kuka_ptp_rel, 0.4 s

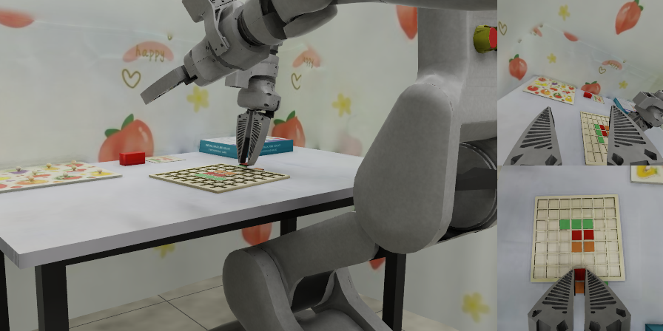R joints 25 -13 -142 -82 69 -19 39, 518 -28 33, -3 22 -98, 99 14 0, 20. L joints 156 4 -13 -168 -37 25 9, 369 240 207, 94 -4 -34, 8 -94 34, 119. Camera -440 707 230, 78 -60 -18, -61 -79 1

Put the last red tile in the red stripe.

R: PTP_REL {A1 0.28, A2 3.14, A3 2.68, A4 -2.98, A5 3.70, A6 -4.27, A7 -3.84}
R: GRIP(14.0)
